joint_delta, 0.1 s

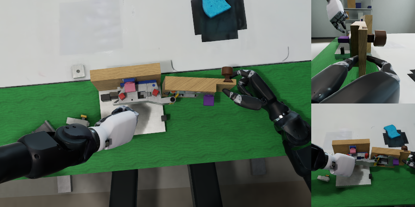R joints -27 -39 35 21 47 -12 13, 491 -169 85, 8 100 0, 100 -8 0, 13, tips 6 99 171, 8 132 184, -6 94 121, -25 98 124, -43 98 120. L joints -108 46 -127 -21 43 -1 0, 412 126 109, 44 33 -83, -10 -91 -41, 28, tips 5 116 163, 5 168 168, 14 113 108, 34 116 106, 51 119 104. Camera 306 23 1218, 13 -1 -99, -5 -100 0

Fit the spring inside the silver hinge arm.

R477521471563489499574487t500500500i500499500l500500500 L531543505517450507531507t500500500i500499500
